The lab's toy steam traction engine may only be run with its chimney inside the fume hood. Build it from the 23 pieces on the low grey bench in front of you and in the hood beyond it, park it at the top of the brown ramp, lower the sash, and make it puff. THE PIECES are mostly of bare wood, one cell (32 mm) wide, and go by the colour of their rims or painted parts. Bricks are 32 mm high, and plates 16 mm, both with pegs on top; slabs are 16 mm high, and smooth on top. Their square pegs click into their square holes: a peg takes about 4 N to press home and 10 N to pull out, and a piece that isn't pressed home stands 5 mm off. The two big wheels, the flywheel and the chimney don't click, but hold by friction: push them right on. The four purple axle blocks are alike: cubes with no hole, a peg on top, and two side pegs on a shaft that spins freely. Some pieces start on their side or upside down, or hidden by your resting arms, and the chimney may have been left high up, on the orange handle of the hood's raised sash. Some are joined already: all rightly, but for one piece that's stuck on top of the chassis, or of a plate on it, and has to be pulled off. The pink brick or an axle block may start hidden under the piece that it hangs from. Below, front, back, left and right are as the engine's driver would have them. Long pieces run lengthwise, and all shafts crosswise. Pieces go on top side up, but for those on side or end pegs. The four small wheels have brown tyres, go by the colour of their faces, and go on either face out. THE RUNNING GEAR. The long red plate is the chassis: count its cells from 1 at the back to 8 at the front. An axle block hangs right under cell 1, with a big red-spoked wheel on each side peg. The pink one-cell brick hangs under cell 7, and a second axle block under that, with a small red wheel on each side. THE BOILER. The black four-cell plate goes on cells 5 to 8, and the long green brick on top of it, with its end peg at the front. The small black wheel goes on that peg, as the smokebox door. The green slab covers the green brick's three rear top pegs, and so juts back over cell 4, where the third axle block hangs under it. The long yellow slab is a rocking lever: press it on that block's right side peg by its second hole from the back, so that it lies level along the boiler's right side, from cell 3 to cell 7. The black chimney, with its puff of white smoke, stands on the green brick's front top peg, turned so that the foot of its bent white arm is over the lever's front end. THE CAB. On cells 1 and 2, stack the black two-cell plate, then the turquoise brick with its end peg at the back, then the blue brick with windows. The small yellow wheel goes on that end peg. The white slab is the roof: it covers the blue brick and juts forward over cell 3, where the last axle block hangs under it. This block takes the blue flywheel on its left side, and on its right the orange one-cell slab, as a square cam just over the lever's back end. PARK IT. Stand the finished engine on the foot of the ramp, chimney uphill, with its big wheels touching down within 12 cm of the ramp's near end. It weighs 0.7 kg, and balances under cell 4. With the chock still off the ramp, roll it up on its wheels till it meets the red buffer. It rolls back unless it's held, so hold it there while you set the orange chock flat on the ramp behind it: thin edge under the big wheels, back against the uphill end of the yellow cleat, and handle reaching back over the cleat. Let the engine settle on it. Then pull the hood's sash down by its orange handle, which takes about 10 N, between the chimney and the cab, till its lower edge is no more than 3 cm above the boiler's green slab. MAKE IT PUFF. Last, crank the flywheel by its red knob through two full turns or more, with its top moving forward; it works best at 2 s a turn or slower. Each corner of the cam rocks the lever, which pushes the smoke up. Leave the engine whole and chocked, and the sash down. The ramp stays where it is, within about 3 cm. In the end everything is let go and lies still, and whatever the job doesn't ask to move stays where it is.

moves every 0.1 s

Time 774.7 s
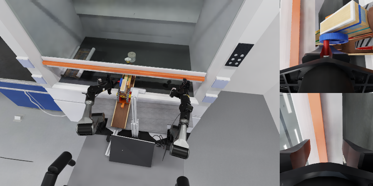C554 R579710422512515598487598486057 L461725437566533568492592462012

L500498507
L500499504
L500498502
L499498502
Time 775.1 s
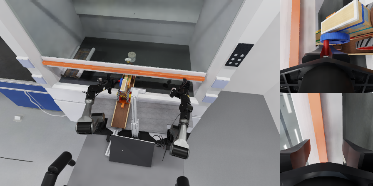C554 R579710422512515598487598486057 L461725438566534567492592462012

L499498502
L499498501
L499498501
L499498501
L499498501
L499499501
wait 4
L499499501500500500521
L499499501500500500521
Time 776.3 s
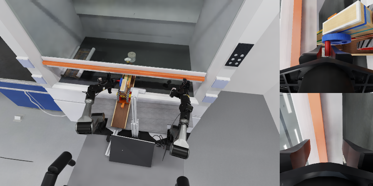C554 R579710422512515598487598486057 L461724439566532568494592462026

L500501500500500500512
L500505499
L500506499
L499506500
L500505499
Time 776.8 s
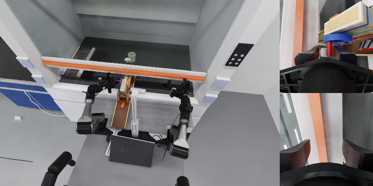C554 R579710422512515598487598486057 L461723439566532568494592462033

L493505500498499503500
L487504501496497503500
L478505502494494504500
L474505502494492505500
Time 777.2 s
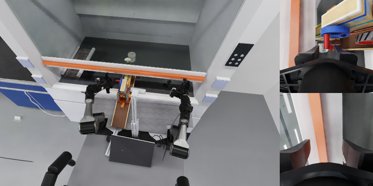C554 R579710422512515598487598486057 L456725440561537570493590458033

L480503501496494504500
L482504501497493503500
L484504502497493502500
L484504502497493502500
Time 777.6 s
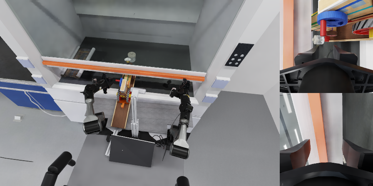C554 R579710422512515598487598486057 L450728441554542573495588453033

L486504502498494502500
L488503501498495502500
L490502501499495502500
L491503500499495501500
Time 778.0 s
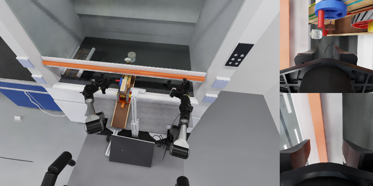C554 R579710422512515598487598486057 L446729442549545575496587450033

L491502501499495501500
L490502502499495501500
L490502501499495501500
L493501501500496501500
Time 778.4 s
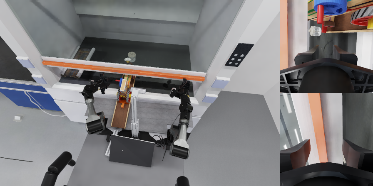C554 R579710422512515598487598486057 L444730442546546576497586449033

L496501501
L497500500
L497500500
L497500500
L498500500
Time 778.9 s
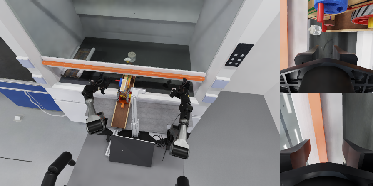C554 R579710422512515598487598486057 L443730442545546576498586449033

hold
hold
hold
hold
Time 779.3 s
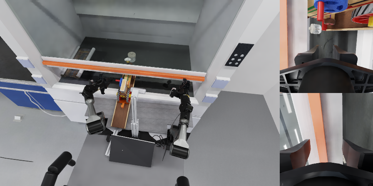C554 R579710422512515598487598486057 L443730442544546577498586449033

hold
hold
hold
hold
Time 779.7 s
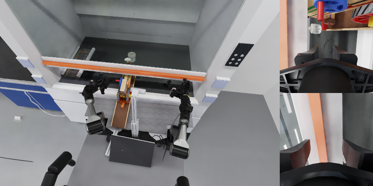C554 R579710422512515598487598486057 L443730442544546577498586449033

hold
hold
hold
hold
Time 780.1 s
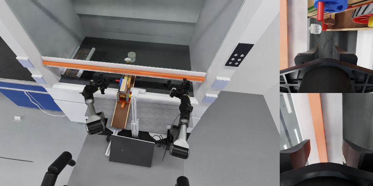C554 R579710422512515598487598486057 L443730442544546577498586449033

hold
hold
hold
hold
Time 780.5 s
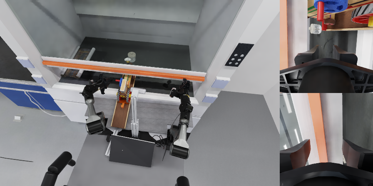C554 R579710422512515598487598486057 L443730442544546577498586449033

done
